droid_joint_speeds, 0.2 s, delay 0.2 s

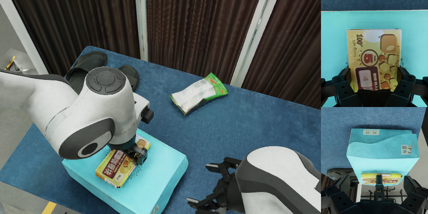R joints 47 -21 -23 -163 72 149 14, 334 -4 202, 8 71 -70, -99 12 0, 85. L joints -43 -18 42 -164 23 148 -61, 349 210 128, 0 0 -100, -12 -99 0, 67. Camera 109 -9 859, 48 23 -84, 43 -90 0

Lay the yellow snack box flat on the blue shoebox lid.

[0.00, 0.00, 0.00, 0.00, 0.00, 0.00, 0.00, 0.00, -0.03, -0.01, 0.04, 0.00, 0.02, -0.01, -0.02, 0.42]
